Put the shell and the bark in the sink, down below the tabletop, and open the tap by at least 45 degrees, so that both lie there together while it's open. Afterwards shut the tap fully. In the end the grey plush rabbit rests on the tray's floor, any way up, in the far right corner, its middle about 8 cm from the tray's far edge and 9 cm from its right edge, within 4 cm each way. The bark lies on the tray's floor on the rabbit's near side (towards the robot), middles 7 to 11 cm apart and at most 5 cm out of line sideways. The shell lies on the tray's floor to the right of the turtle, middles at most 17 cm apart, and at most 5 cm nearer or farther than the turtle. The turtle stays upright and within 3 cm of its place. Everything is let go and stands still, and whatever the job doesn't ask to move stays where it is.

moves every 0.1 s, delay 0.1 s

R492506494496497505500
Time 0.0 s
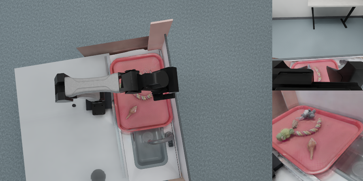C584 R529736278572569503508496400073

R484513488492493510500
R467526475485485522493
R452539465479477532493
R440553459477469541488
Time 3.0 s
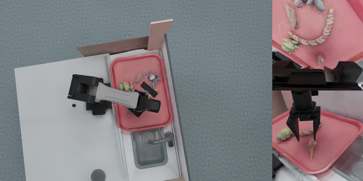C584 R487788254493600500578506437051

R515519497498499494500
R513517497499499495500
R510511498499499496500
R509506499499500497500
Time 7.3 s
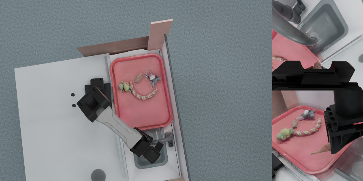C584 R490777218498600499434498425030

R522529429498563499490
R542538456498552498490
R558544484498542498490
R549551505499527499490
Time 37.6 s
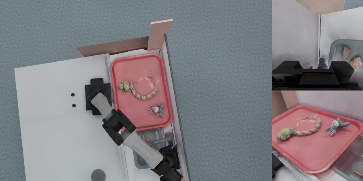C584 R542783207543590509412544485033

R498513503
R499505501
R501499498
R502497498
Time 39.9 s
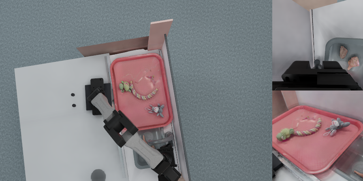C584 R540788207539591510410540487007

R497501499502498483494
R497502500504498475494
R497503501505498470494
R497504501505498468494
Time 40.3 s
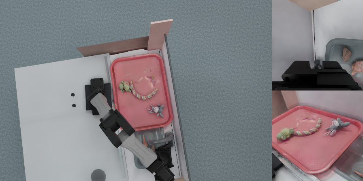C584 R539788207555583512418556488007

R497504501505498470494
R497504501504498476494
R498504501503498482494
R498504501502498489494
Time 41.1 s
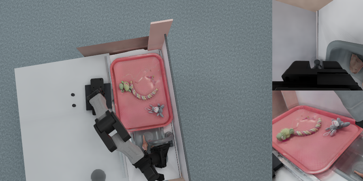C584 R539789207579559515442581490007

R499503501502499497494
R499503502502499498494
R499503501
R499503501
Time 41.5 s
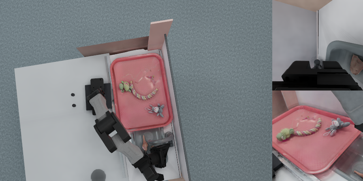C584 R539789207581557516444582491007

R499503501
R499503501
R499503501
R499502501
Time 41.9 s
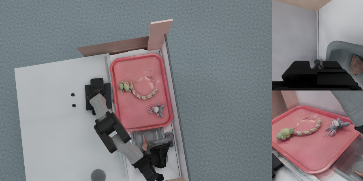C584 R539789207581556516444583491007

R499503501
R499502501
R499502501
R499502501
R499502500
R499502500
R499502500
R499502500
R499502500
R499502500
R499502500
R499502500
R500501501499500508494
R501499501498500515494
R501498500496501523494
R501497500494500528494
R502496500492500531494
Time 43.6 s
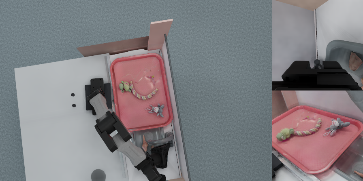C584 R539789207570569517431572492007

R503496500491499532494
R502496500492499526494
R502496500493499521494
R502496499495499512494
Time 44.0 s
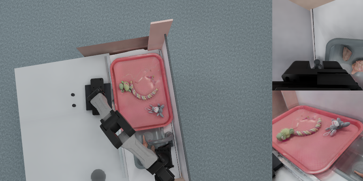C584 R539788207548587513414550488007

R501496499497499506494
R502496500
R502495500
R506492500498499500516
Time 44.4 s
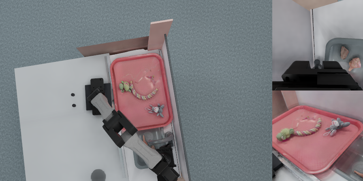C584 R540788207542590511411543487007

R510490501499499500516
R514488501499499500515
R519485500498499498500
R518484499497499496500
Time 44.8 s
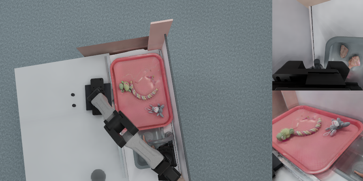C584 R540788208538592513409540487022

R515485498497499495500
R513487497497500495500
R513487496497500495500
R513487496497499494500
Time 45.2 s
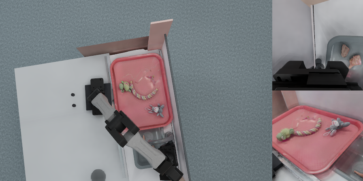C584 R541788209537592513409538487022

R513487495497499494500
R512488495497499494500
R511490496497499495500
R509492497498500495500
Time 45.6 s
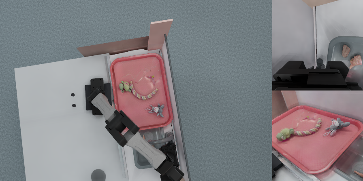C584 R542787209538592512409539486022

R507493497498500496500
R505494497498500497500
R505495497498500497500
R504495497498500497500
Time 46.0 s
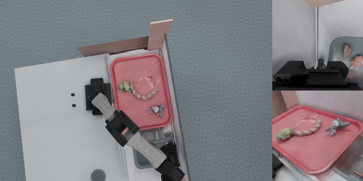C584 R543786209539591512409540486022

R504495497498500497500
R504495497498500497500
R504495497498500497500
R504495497498500497500
R504495497
R504496497
R504496497
R504496497
R504496497
R497488496
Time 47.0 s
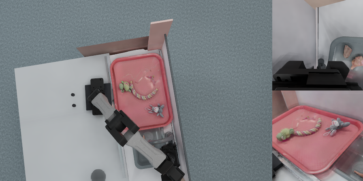C584 R543786209539591512410541486022

R490479495
R484474494
R479471495
R480481497
R477497502504500506500
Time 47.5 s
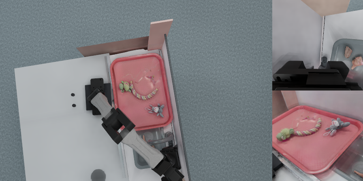C584 R544776206548588507414548483023

R476514509507499511500
R476520513509499513500
R476520513509499513500
R476521513509500513500
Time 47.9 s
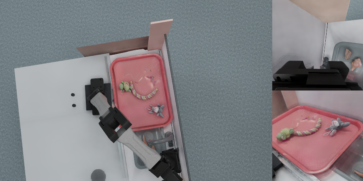C584 R544772204551586504416551481023

R477520513509500513500
R479519512508500512500
R481517511508501511500
R485512509506501509500
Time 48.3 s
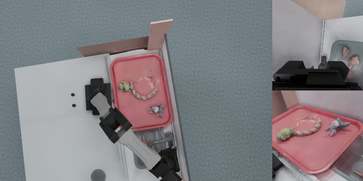C584 R541776205546589508413546483023

R489505507504501506500
R494501505502500503500
R498499502
hold
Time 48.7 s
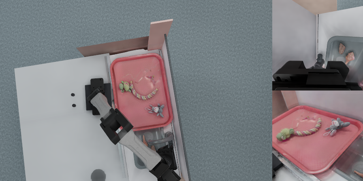C584 R538778207541591511411542485023

R501498500
R502498499
R502498499
R502498499
R502498499
R502499499
R501499499
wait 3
R491505493495501506507
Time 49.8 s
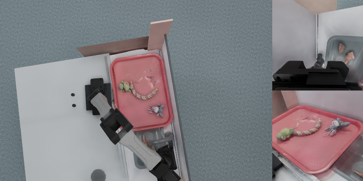C584 R538778207541591511411542485023

R480511487490501513507
R459525475480502526517
R442536466473502537512
R444553471476502535507
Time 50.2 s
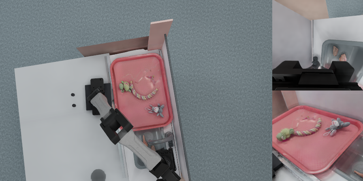C584 R531782200526597495405524481043

R452566479482502529500
R470564489489501518500
R485558493493500511500
R496543496495499505500
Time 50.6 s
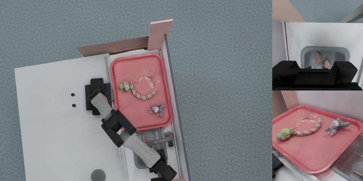C584 R519798196504599484402500480040

R501532497496499501500
R502527499
R501527502
R499523505
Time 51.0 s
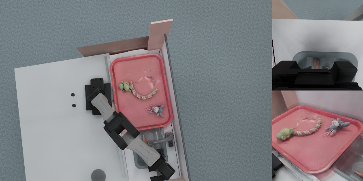C584 R519806194503598479402499480040

R497518507501499503500
R496513508502499503500
R497511508502499503500
R496511508502499503500
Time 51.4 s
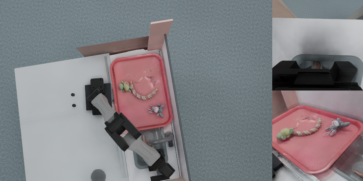C584 R519808193504598478402499480040

R496511508502499503500
R496509508502499503500
R497506507
R498503504
